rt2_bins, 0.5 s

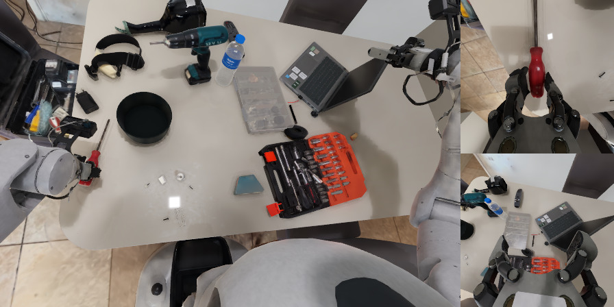R 565 -347 375, 80 22 -56, 27 -96 0, 121. L 339 392 34, 25 -5 -97, -22 -98 0, 30. Camera 162 191 705, 31 -28 -91, -8 -96 27

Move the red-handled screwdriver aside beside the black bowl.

0 128 128 128 128 128 128 0 129 128 120 128 128 130 255
